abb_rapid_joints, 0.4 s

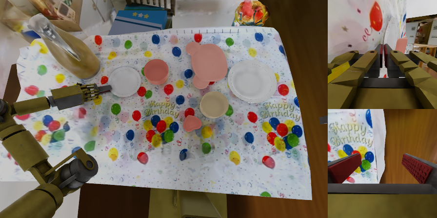R joints -59 84 -107 117 24 -144 -147, 402 -434 95, -1 0 -100, -3 -100 0, 83. L joints -112 -87 53 -88 -51 104 -11, 523 410 24, 47 -73 -50, 26 -42 87, 3. Camera 292 105 621, 24 8 -97, 6 -100 -7
T_ROB_R: MoveAbsJ [-59.1,84.1,-107.5,117.0,24.1,-143.8,-146.7], vmax, fine, tool0;
T_ROB_R: g_MoveTo 83.0;
T_ROB_L: MoveAbsJ [-111.7,-87.5,52.5,-88.2,-50.9,104.1,-11.4], vmax, fine, tool0;
T_ROB_L: g_MoveTo 3.4;

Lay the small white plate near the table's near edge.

T_ROB_R: MoveAbsJ [-59.3,84.3,-107.7,117.2,24.0,-143.8,-146.5], vmax, fine, tool0;
T_ROB_L: MoveAbsJ [-112.2,-87.3,52.3,-90.1,-51.2,106.0,-13.1], vmax, fine, tool0;
T_ROB_L: g_MoveTo 0.0;
